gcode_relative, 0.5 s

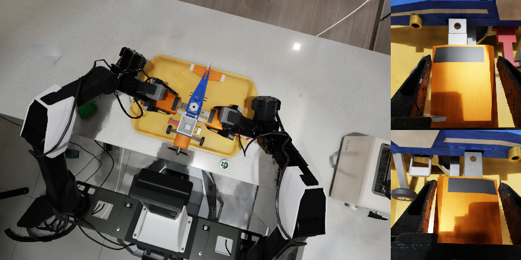R 390 -61 71, 4 84 -54, 100 -4 1, 64. L 395 90 77, -2 -83 -56, -100 3 -1, 64. Camera 275 -35 810, 8 3 -100, 29 -96 -1

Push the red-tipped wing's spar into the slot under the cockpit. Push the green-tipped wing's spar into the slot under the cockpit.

T1 G91 G1 X0.5 Y9.9 Z0.2 A0.0 B0.0 C0.0 S22.7
T2 G91 G1 X3.9 Y1.1 Z-1.9 A4.8 B0.6 C-0.5 S23.2
